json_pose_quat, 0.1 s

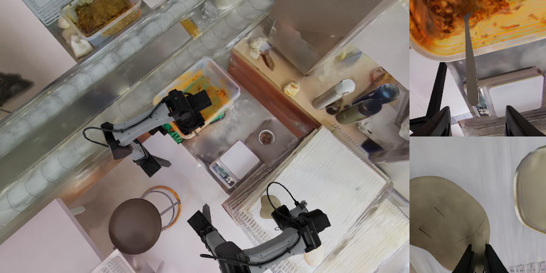R 295 -378 152, 1 0 -100, -18 -98 0, 9. L 282 135 218, 3 -24 -97, 97 -22 9, 45. Camera 183 -34 1027, 13 14 -98, 74 -68 0
{"right": {"position": [0.295, -0.378, 0.152], "rotation": [0.002, 0.996, -0.088, 0.007], "gripper": 0.009}, "left": {"position": [0.282, 0.135, 0.218], "rotation": [0.104, 0.778, 0.616, -0.060], "gripper": 0.045}}

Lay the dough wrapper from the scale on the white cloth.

{"right": {"position": [0.293, -0.388, 0.129], "rotation": [-0.003, 0.997, -0.081, -0.011], "gripper": 0.008}, "left": {"rotation": [0.104, 0.779, 0.616, -0.060], "gripper": 0.046}}
